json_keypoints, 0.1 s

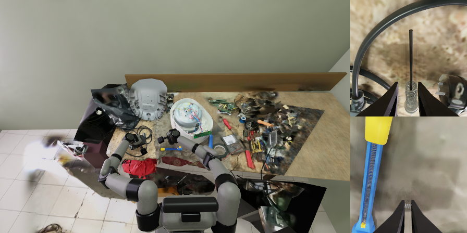R 523 58 26, -1 1 -100, 96 27 -1, 7. L 518 318 23, 24 13 -96, -51 86 -1, 22. Camera -95 52 1135, 63 -2 -78, -2 -100 0
{"right": {"points": [524.4, 57.4, 145.6, 509.5, 54.5, 25.7, 535.8, 62.0, 25.4]}, "left": {"points": [489.7, 302.4, 138.4, 507.2, 336.5, 22.7, 528.8, 299.9, 23.0]}}

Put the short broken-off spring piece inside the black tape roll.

{"right": {"points": [511.5, 49.6, 180.2, 502.3, 46.6, 60.2, 521.5, 52.0, 60.2]}, "left": {"points": [477.1, 300.4, 176.4, 495.2, 336.9, 61.5, 517.4, 300.4, 61.4]}}
